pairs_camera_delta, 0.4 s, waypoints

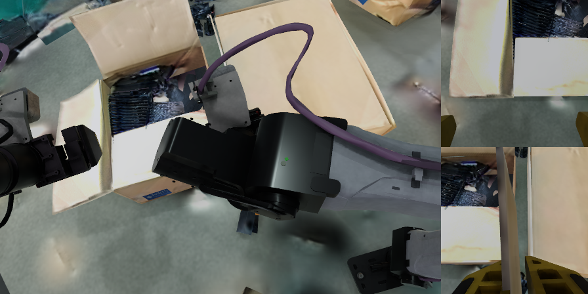R 13 -36 494, -10 -42 90, 94 -33 -5, 7. L -250 16 494, 5 -9 100, 94 -32 -7, 94. Camera 720, -19 -40 -90

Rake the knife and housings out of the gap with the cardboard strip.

R: position x=-5 y=-9 z=-6 rotation rx=+2.1 ry=+0.9 rz=+0.1 grip=-7 | L: position x=+0 y=+0 z=+0
